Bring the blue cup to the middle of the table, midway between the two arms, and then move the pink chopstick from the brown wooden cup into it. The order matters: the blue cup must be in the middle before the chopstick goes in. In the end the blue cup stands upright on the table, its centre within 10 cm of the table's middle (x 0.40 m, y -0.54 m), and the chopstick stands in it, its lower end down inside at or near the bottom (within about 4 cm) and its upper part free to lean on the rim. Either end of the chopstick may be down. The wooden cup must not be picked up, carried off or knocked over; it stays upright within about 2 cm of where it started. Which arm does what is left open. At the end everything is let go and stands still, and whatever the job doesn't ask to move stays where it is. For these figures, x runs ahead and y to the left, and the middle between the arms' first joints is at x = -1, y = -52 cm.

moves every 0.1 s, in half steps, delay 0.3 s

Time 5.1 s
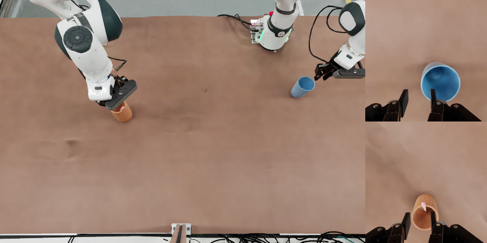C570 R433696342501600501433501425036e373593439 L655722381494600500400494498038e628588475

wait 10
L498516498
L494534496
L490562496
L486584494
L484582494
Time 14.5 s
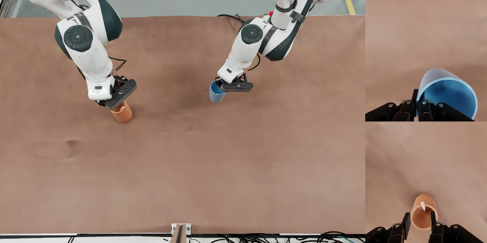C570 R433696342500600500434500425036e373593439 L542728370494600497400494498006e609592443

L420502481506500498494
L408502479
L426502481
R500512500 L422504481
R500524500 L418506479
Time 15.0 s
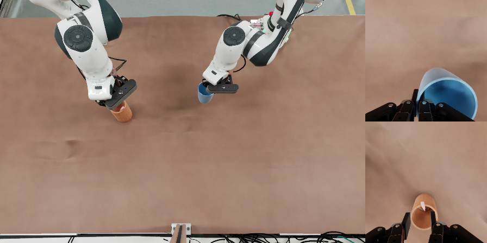C570 R433696342500600500434500425036e373593439 L529728368493600498400493498006e604595437

R500534500 L408506477
R500536500 L426506479
R500552496500504500500 L432520480
R500564494 L444530478
R500570492 L450534478
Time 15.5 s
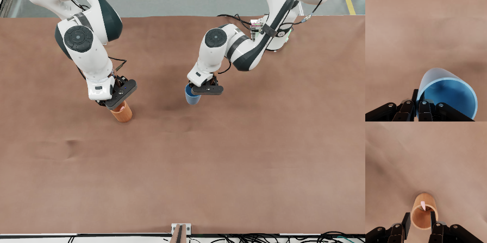C570 R433698343500600501434500425036e373593439 L514728367493600498400493498006e598599430

R500568492498504500500 L454534478
R500560492 L462528478
R500550492 L474526478
R500542494 L486524480
R500538492 L494522480
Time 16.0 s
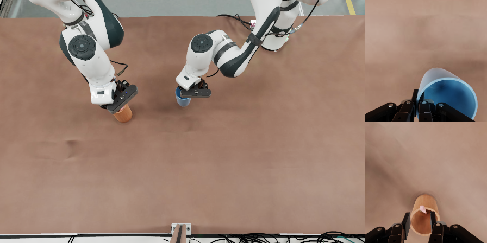C570 R432706343501600501431502427036e374594437 L504734367493600499400493499006e593605425

R498536492 L496520480
R498536492 L496520480
R498538492 L494520480
R498534492 L494516480
R498530492 L494512480
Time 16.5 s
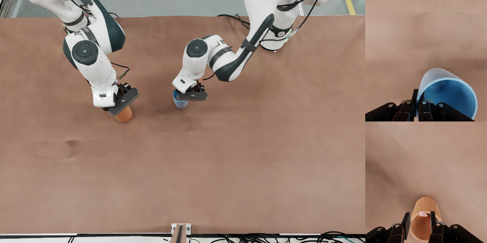C570 R433710343501600501431502428036e374594435 L503738367494600500400494498006e591608422

R498524492 L494506480
R498520490 L494504480
R498518490 L496502484
R498518490 L498502490
R498518494
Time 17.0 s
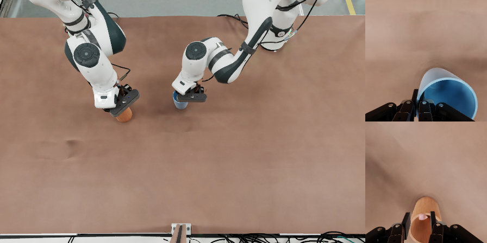C570 R433712343501600502431502428036e374595434 L502740366494600500400494498006e590609421

R500514496
R500508498 L504500502
L504500504
L504500502
R500494500
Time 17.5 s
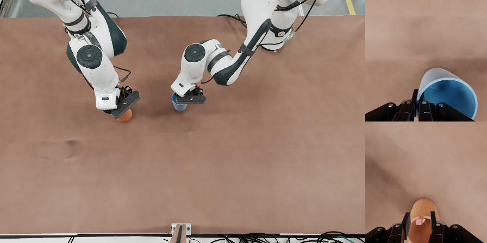C570 R433715342500600500431500427036e375595433 L502740364494600500400494498006e589610421

R500494500
R500494500
R500494500
R500494500
R500494500
R500494500 L502500502500500500532
R500494500 L502498502500500500532
R498496500 L502496502500500500531
L500494500500500500519
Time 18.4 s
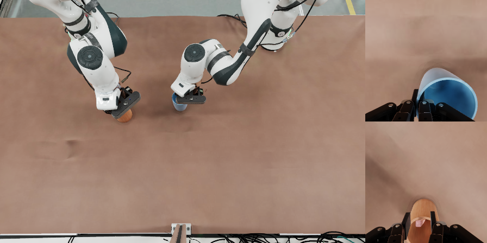C570 R433715342500600500431500427036e375596433 L502740364494600500400494498006e589610421

R498498502500500500465 L502474500500500500506
R498500502502500500465 L502452500
R498500502502500500466 L504422500
R498502502502500500482 L508398502
R498502502502500500493 L510384506
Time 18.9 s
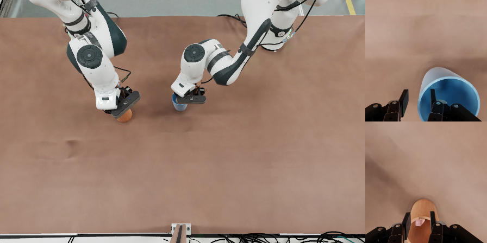C570 R433714342500600499431500427019e375595433 L502739364496600501400496498037e589609422

R498502502502500500493 L522384508502500502505
R498502502502500500493 L532388510504500504505
L542396510504500504500
L534424512506502504500
L546434514506502504507
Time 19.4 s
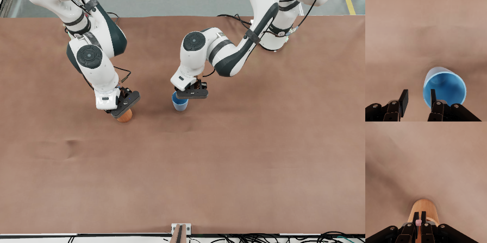C570 R433714342500600499431500427008e375595433 L505722362498600498400498498042e593604427

L556440516506502506507
L568436514506500506506
L558446516504500506500
L564442516504500504507
L566440518504500504507
